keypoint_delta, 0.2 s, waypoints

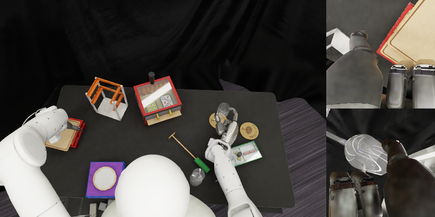R 283 1061 528, -28 7 96, -96 -10 -28, 51, tips -53 -68 202, -53 -131 200, -28 -76 99, -8 -78 92, 10 -84 81. L -441 1043 435, 24 96 -14, -83 28 49, 95, tips -58 47 200, -61 161 198, -19 77 101, 2 79 94, 20 86 84. Camera 1165, -1 89 46, 100 1 0

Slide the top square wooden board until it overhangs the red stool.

R500500500464496490537503511t500500500i500499500 L500500500500500500500500500
